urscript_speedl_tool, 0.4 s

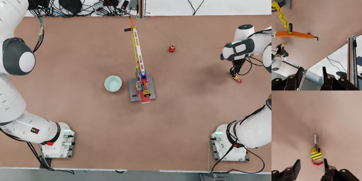R 663 1005 529, 28 91 -31, 71 2 70, 52. L -180 559 803, 67 74 12, -44 27 86, 44. Camera 1060, -2 93 38, 100 3 0

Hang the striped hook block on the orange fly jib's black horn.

speedl(in_tool([0.000, -0.001, 0.033, 0.00, 0.01, 0.00]), a=5) # right
rq_move(105) # right
speedl(in_tool([-0.002, 0.000, 0.001, 0.00, 0.00, 0.01]), a=5) # left
rq_move(128) # left
